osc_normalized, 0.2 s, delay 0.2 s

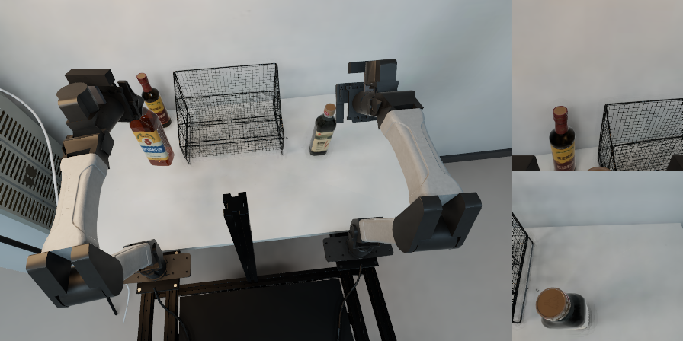R 327 -308 254, 71 -2 -70, -3 -100 0, 74. L 385 291 333, 95 -20 -23, -19 -98 7, 33. Camera -178 1 893, 49 -3 -87, -10 -100 -2

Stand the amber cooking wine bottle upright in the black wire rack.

[0.000, 0.000, 0.000, 0.000, 0.000, 0.000, -1.00, 0.000, -0.005, 0.228, 0.021, -0.111, 0.049, 1.00]
